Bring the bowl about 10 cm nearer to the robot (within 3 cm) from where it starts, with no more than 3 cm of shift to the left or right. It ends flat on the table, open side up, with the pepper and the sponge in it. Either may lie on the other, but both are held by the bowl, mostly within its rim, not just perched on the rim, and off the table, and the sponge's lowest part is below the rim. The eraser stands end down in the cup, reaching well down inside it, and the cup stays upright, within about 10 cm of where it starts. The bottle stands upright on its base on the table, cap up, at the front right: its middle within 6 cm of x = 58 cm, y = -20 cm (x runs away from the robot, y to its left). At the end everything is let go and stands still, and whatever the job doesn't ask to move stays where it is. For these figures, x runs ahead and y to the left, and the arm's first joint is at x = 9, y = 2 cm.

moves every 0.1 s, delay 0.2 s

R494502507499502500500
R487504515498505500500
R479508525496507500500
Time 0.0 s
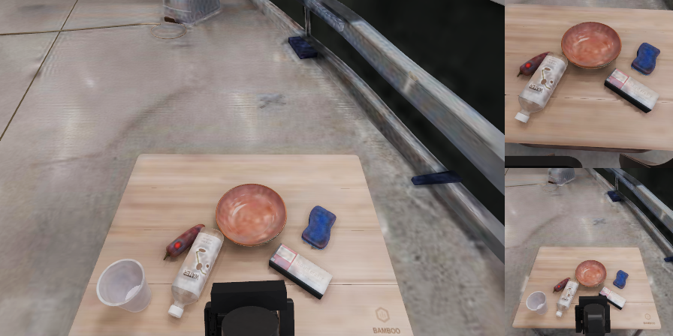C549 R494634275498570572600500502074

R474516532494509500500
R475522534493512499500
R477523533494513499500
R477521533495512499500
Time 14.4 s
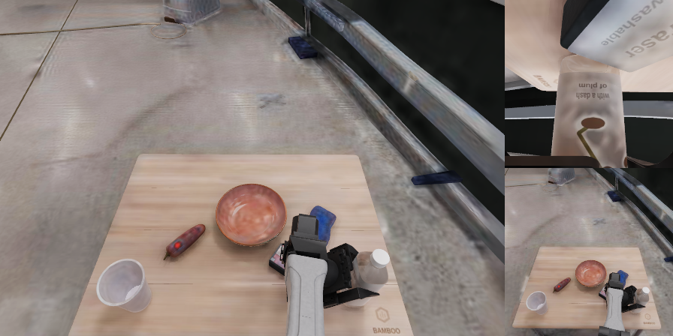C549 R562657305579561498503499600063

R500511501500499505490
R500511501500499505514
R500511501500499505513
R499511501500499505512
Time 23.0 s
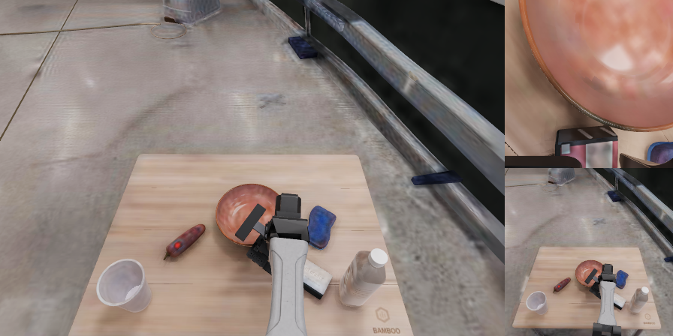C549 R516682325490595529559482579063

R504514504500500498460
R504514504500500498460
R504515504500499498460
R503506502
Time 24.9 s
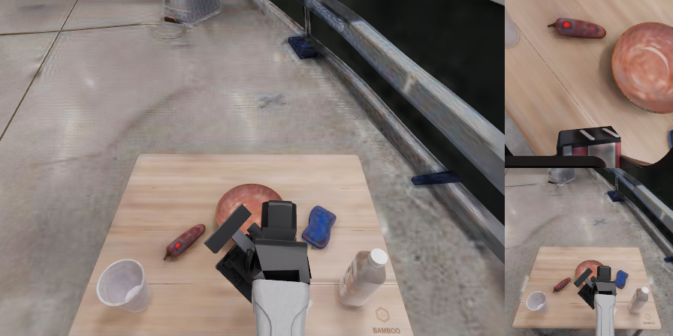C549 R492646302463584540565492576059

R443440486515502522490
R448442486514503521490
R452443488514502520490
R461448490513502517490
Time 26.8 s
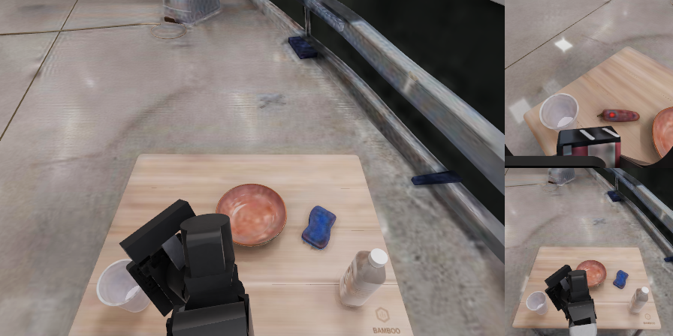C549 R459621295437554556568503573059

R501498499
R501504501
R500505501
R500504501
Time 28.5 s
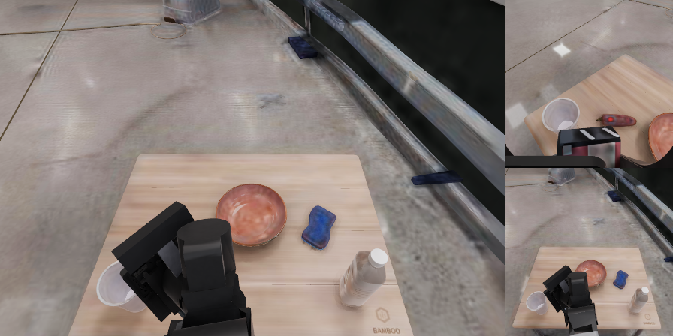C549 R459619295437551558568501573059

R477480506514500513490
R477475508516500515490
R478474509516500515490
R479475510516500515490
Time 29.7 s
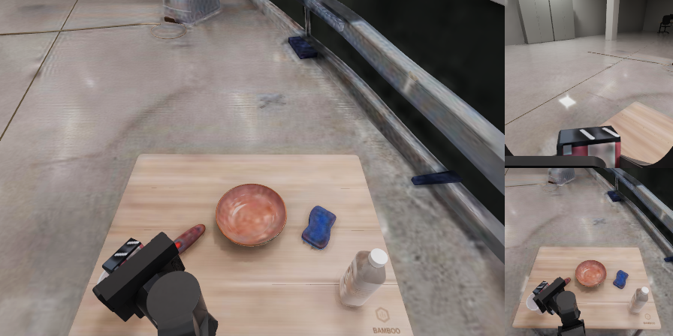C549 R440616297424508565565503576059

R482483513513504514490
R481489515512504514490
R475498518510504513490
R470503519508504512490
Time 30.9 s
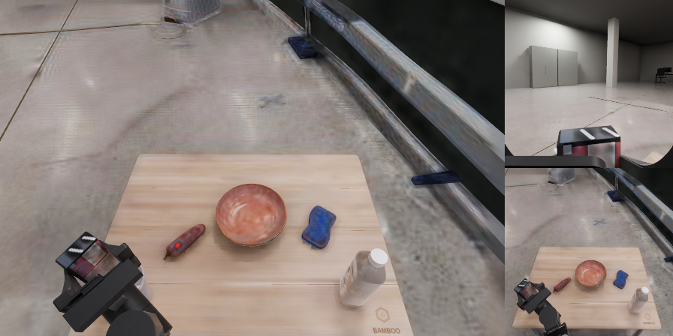C549 R420620301426477563565501576059

R502546508500503501490
R502543508500503501490
R502537507500503501490
R503523506501503501490
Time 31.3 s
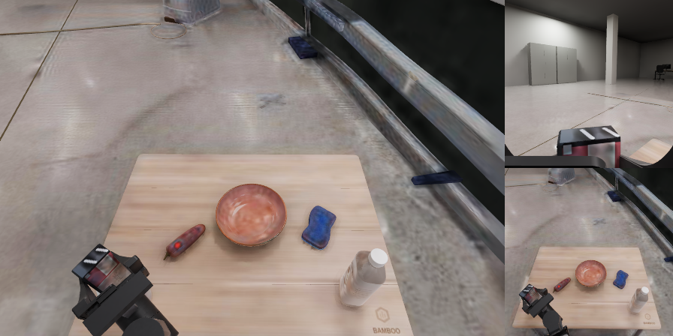C549 R420634302426479564565501576059

R503518506501503502490
R503518506501503502490
R503523507500503501490
R503526506498503500490
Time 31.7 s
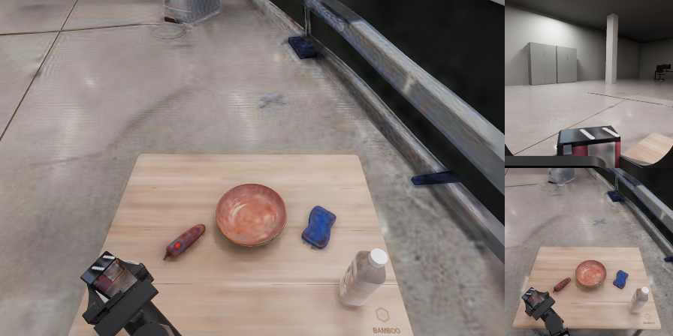C549 R420639302426477563565500576059

R503523506498503500490
R503517506499503500490
R503517506499503500490
R503519506498503500490
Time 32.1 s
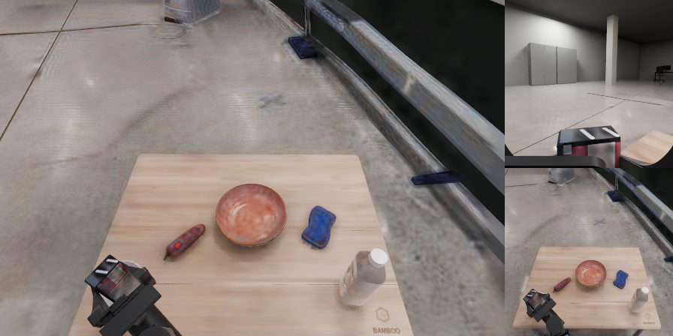C549 R420643302426477563565501576059

R503522506498503500490
R503521506497503500490
R503518506497503500490
R503514506497503500490
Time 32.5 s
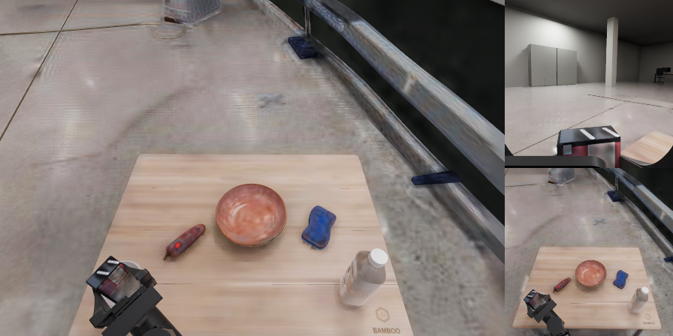C549 R420646302426476563565500576059

R503512506498503500490
R503513506497503500490
R503513506497503500490
R503514506497503499490
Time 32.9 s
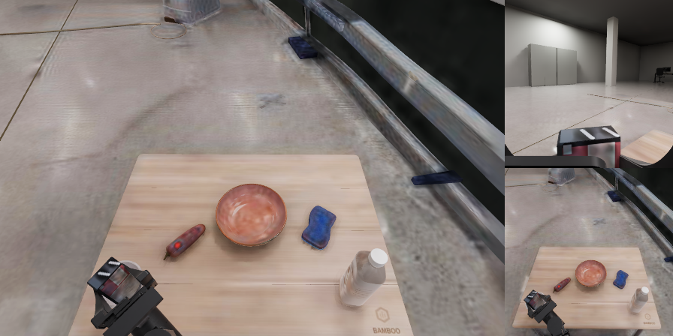C549 R420646302426476563565500576059

R503514506497503499490
R503514506497503500490
R503514506497503500490
R503513506497503500490
R503514506497503499490
R503514506497503499490
R503514506497503499490
R503514506497503499490
R503514506497503499490
R503513506497503499490
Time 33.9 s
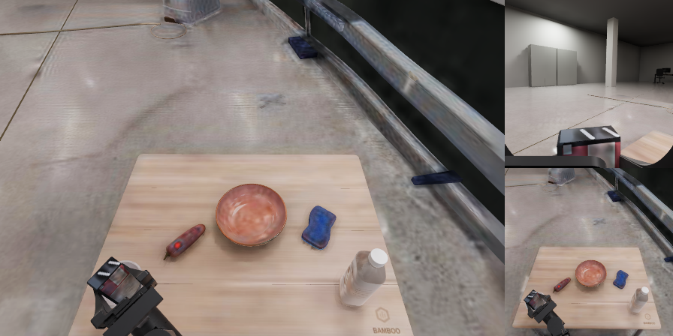C549 R420646302426476563565500576059

R502509505498503500490
R502504503
R501501502
R501501502
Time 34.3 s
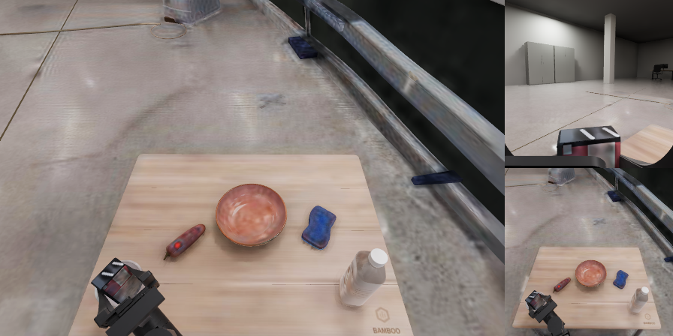C549 R420649303428478565567502574059

hold
hold
hold
hold
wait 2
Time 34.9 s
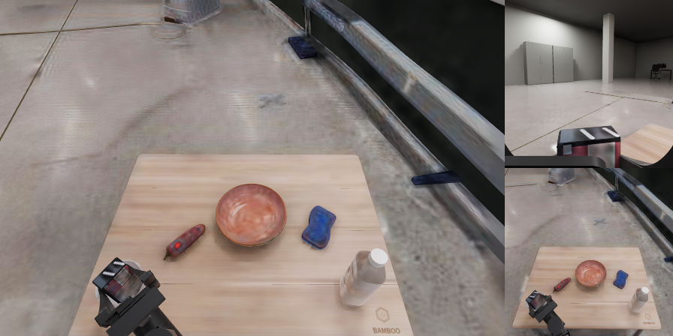C549 R420649303428478566567502574059

hold
R500499501500500500516
R500499500500500500516
R500499500500500500516
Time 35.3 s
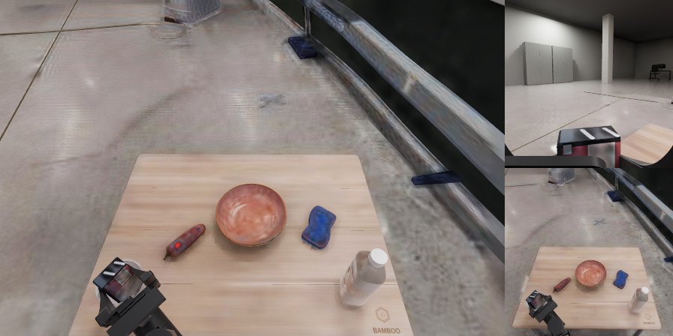C549 R420649304428478566567502574059

hold
hold
hold
hold
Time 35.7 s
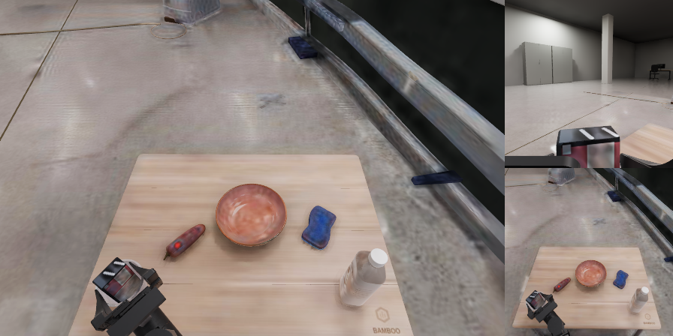C549 R421649304428478566568502574075

R505493496
R510486491
R519474483
R525459476
R528455477500499497500
R529459481499498495500
R526480488496497490500
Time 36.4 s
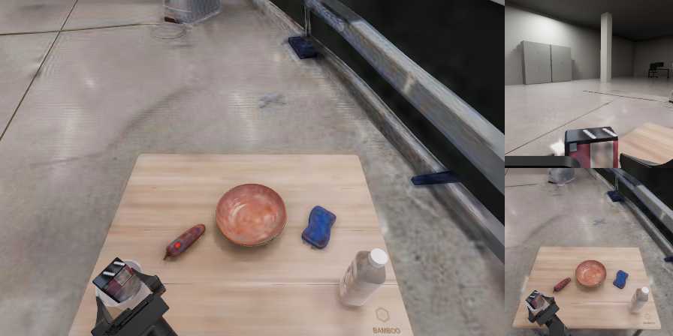C549 R427641298430477567569501572075

R523501493493497485500
R523517500490497481500
R523521503490497479500
R524516506492496479500
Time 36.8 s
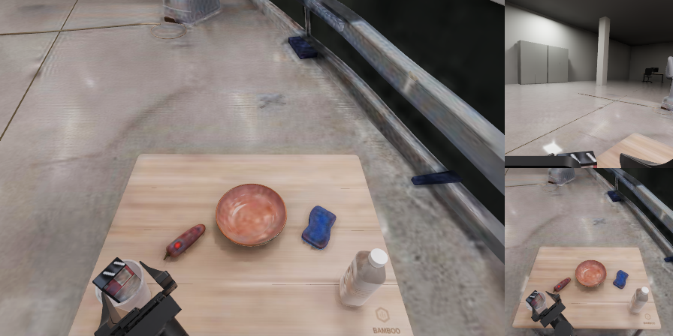C549 R436634297430483569570497571075

R524507509495496479500
R524502510497495480500
R524502509497495480500
R523504509496495480500
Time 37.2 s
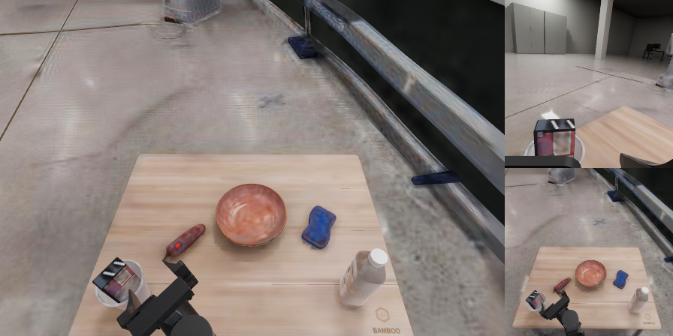C549 R444640302429502571570489571075

R522506509495495480500
R522508509495495480500
R522513510493495480500
R523520511491495480500
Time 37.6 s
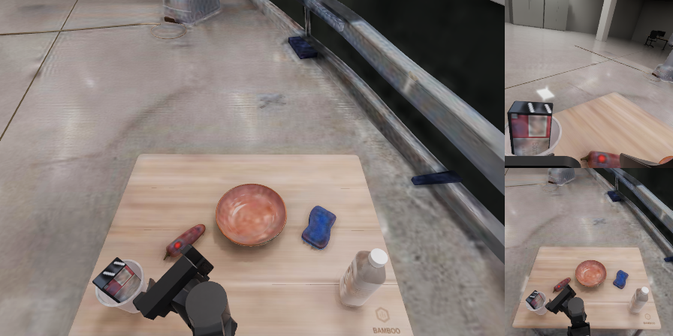C549 R452640308431516570567478571075

R523526511489496480500
R524529510488496479500
R525527511488497479500
R527525513489498478500
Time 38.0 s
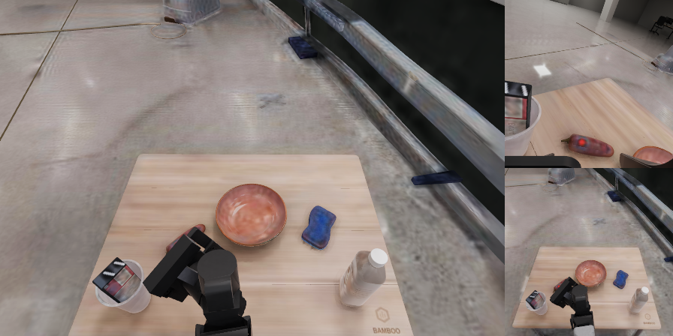C549 R459644314435532569561469573075

R530525515489499477500
R533527516488500476500
R535528516487500475500
R535529514487501477500
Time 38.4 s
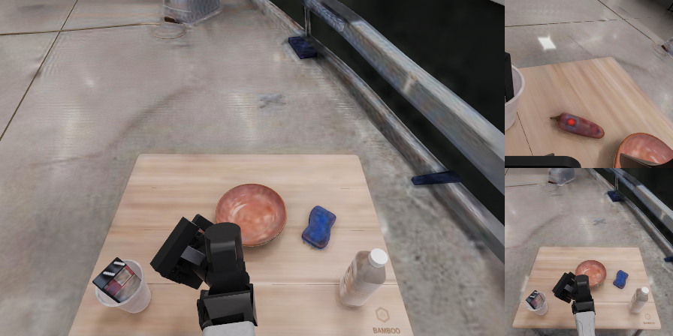C549 R465649322441549565553463576075

R532529510488501479500
R528525504490501483500
R523522502492501488478
R520518501494501492478
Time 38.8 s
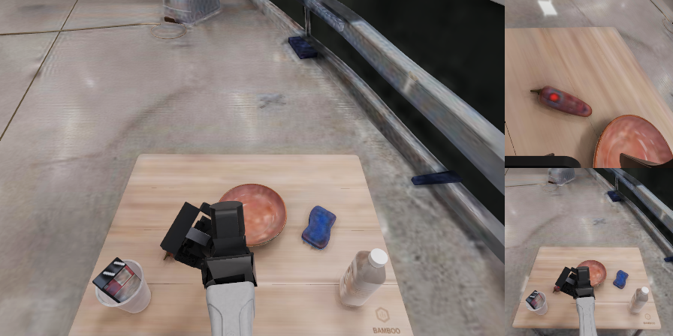C549 R472656329454564561547459578075

R517513503496501495491
R515510504497501496509
R513507505498501497500
R510504504498501498500
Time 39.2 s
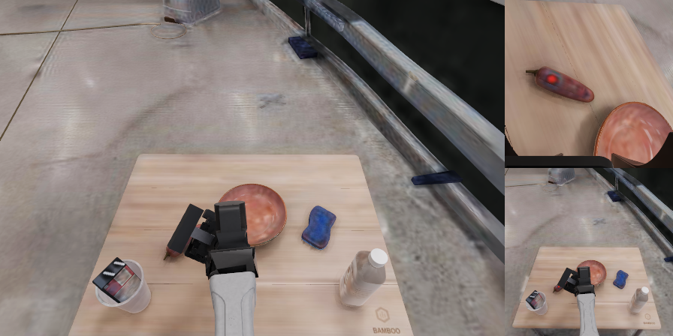C549 R476662330457569558545460580052

R510503503499501498493
R510504503499501498493
R510505504
R510505504
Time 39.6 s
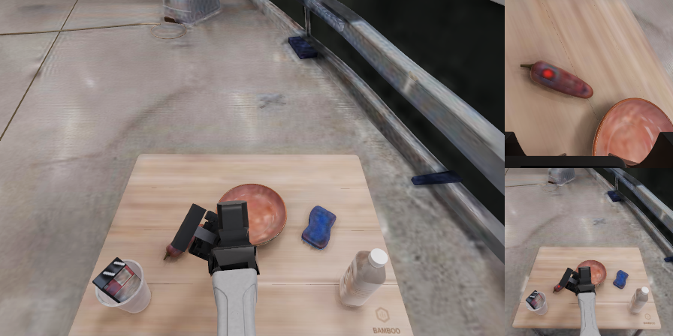C549 R477663331459570558545460580041

R509503504
R508498504
R507495504
R506495503
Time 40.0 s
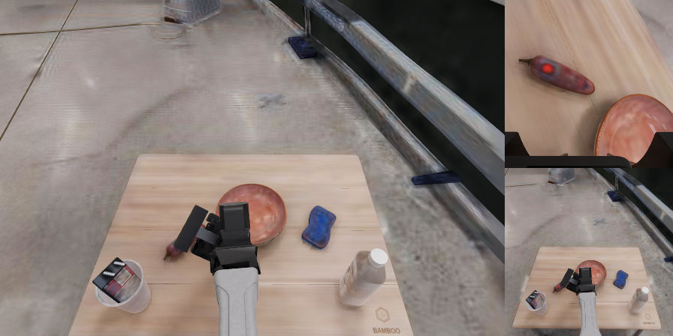C549 R478666331459571557545461580044

R506495503
R506495503
R506495503
R506495503
R506496503
R504498501
R502501499
R500503497
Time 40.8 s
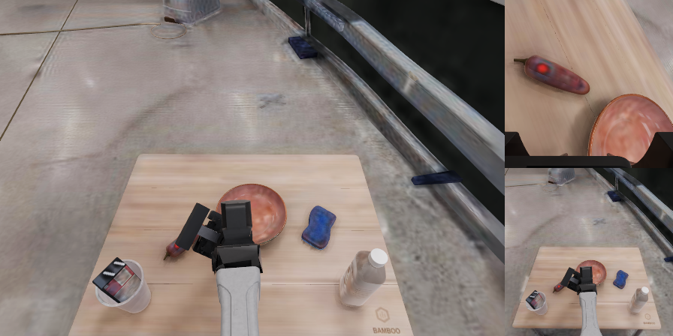C549 R479664333460570559545459579044

R500503497
R500503497
R500503497
R500503497
R500503497
R500503498
R500503498
R500503498
R500502498
R500502498
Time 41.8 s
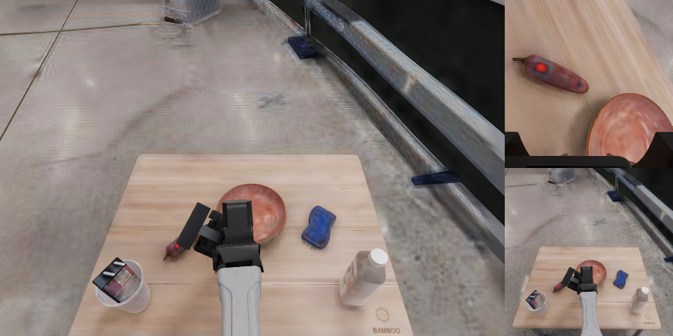C549 R479664332460570559545459579044

R500502498
R500502498
R500502498
R501508502
R503513506
R504520512
R505524515500501500500
R503521516
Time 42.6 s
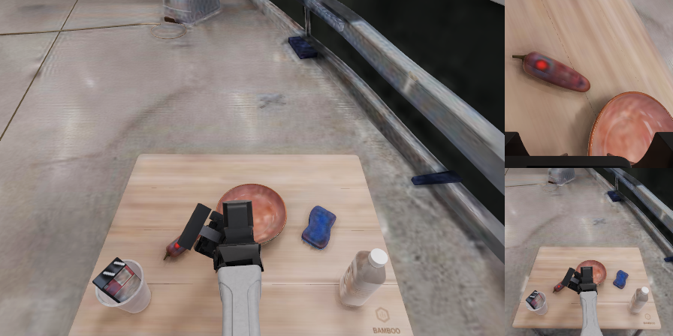C549 R480668333460572557545461580044

R501516518503501501500
R499509519505500501500
R499504520507500501500
R499501518507500501500
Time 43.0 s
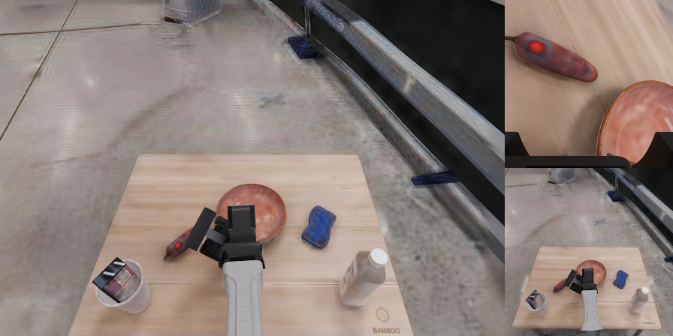C549 R481677335461575554545465582044

R499501517506500501500
R499498515506500501460
R499496513506500501460
R498494510505500501471
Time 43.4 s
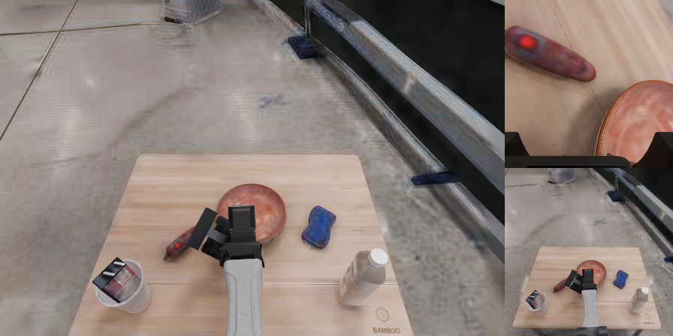C549 R481680337461574555545463581030

R495499503502500501491
R496499503502500501492
R496499503502500501492
R496499494
R497498485
R497498472
R498496460
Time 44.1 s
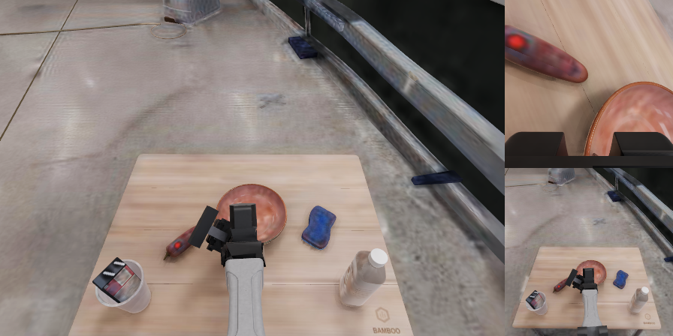C549 R482679339461571559545459579009

R499495453498501502492
R498495456498501502492
R497495465498501503492
R497495470499501503492
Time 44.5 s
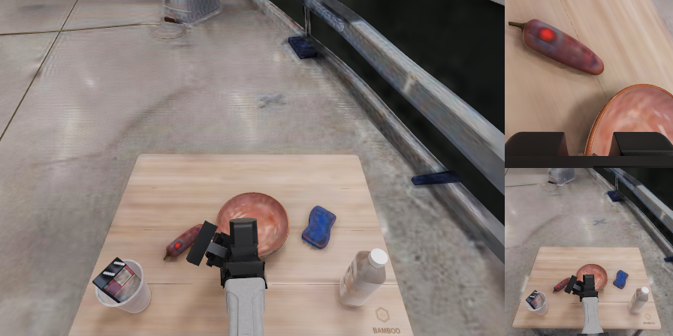C549 R483679328462571559544458579009

R497495473499501503492
R497494474499501503492
R496494477499501503492
R496494479499501503492
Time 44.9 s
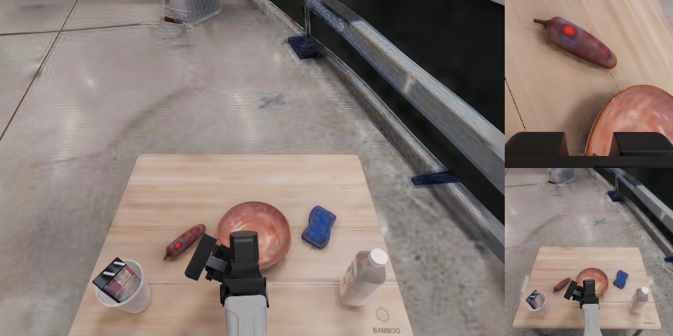C549 R483679322462571559544458579009

R496494482499501503492
R496494482499501503492
R497494481499501503492
R497494480499501503492
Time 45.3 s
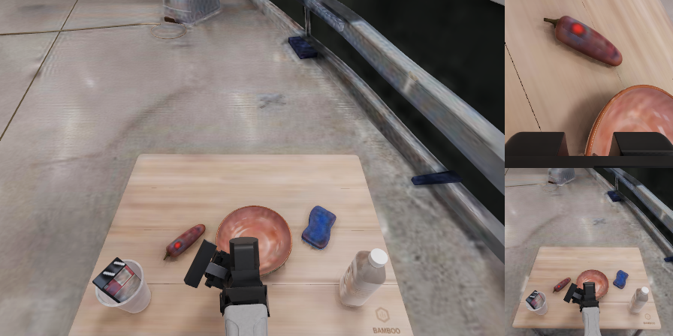C549 R483679319462571559544458579009

R496493482499501503492
R496493486499501503492
R496493488
R496493488
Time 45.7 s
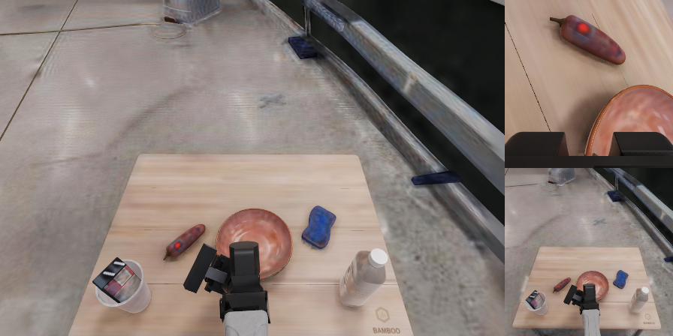C549 R483679317462571559544458579009

R496493488
R496493488
R496493488
R496493488
R496494491
R496494495
R496495498
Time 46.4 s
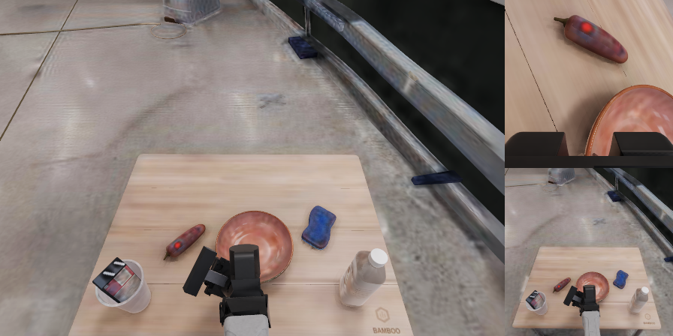C549 R483678314462572558545459579009

R497495499
R497495499
R497495499
R496495499
R497495499
R497495499
R497495499
R496495499
R496495499
R497495499
R498496499
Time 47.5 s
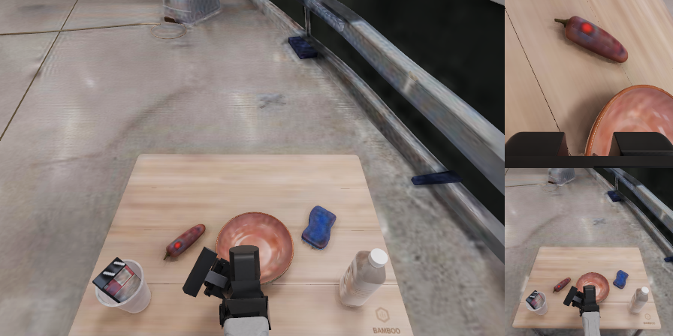C549 R483678314462572558546460579009

R498496500
R498496500
R497496500
R497496500
R497496500501499501526
R498496500501499501526
R498496500501499501523
R497496501
R497497501
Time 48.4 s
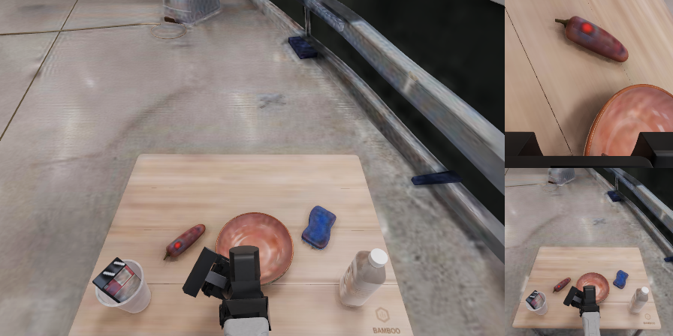C549 R483678313462572558547461579035

R497497501
R498497502
R498497502
R498488497
R497480493
R498464485
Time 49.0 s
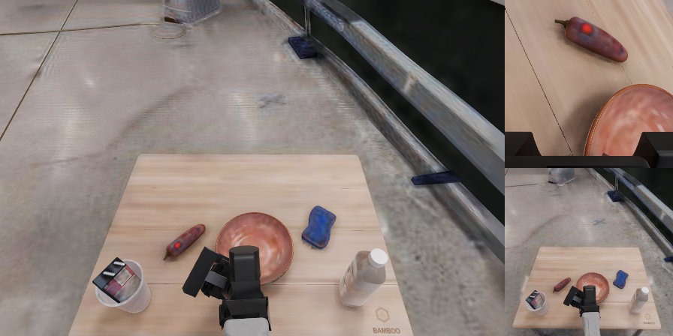C549 R483678313462572558547461579034

R498453480
R501454479501501501500
R502461480499503502500
R509474488499509504500
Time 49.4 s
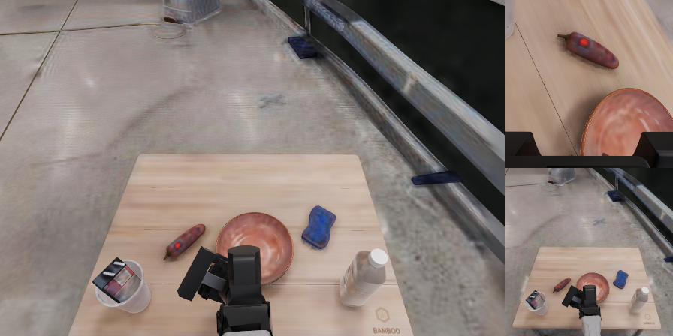C549 R483663308462569561547458577034

R515482495499514506500
R524483507501519508500
R534483514502523509500
R541483523504526509500
